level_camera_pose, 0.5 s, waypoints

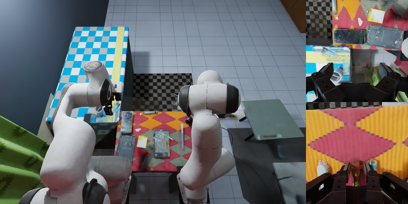R 289 1128 457, 1 100 0, 100 -1 -3, 28. L -216 848 443, 3 100 -3, 3 -3 -100, 85. Camera 1156, 1 87 49, 100 -1 0
R572782364501600500600499497028 L446712361503600497503497400085

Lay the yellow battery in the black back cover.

R579775340500600500599500484042
